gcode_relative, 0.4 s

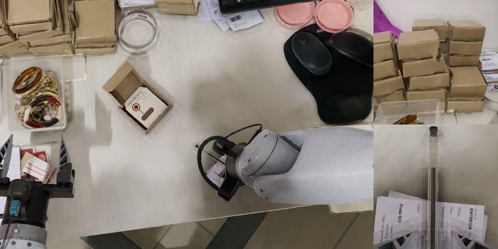R 299 -129 29, 18 19 -97, 75 -66 1, 21. L 359 200 194, 95 -14 -27, -15 -99 0, 83. Camera 150 -25 1202, 20 -3 -98, -13 -99 0

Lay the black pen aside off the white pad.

T1 G91 G1 X1.2 Y-0.2 Z-8.3 A-0.1 B0.1 C-0.2 S0.0
